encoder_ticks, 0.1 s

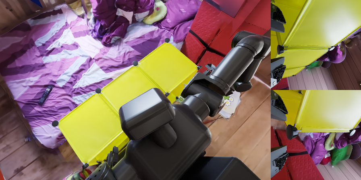R joints 11 -108 94 -111 -43 -49 -68, 127 -612 20, 72 -44 -54, -2 -79 62, 56. L joints -27 94 -137 -141 80 -58 -16, 129 175 61, 70 -61 -37, -1 -53 85, 55. Camera 27 103 963, 29 -26 -92, -67 -75 0
2174,817,3120,780,1554,1487,1270,56,1736,3123,489,446,2954,1384,1866,55

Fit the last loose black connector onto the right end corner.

2187,767,3160,760,1587,1432,1253,56,1736,3123,489,446,2954,1384,1866,56
